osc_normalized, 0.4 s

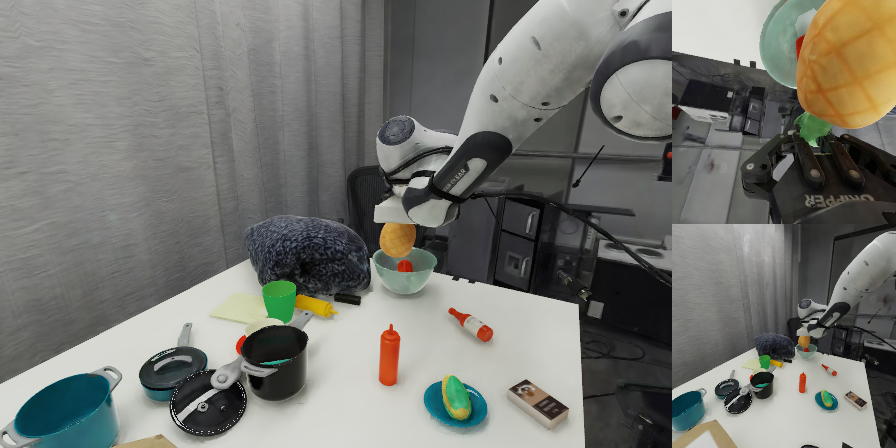R 698 -429 198, 16 -71 -69, 97 26 -5, 23. Camera 368 447 487, 51 -80 -32, -84 -54 -1

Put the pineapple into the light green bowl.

[-0.040, -0.119, -0.326, -0.034, -0.039, -0.058, 0.99]
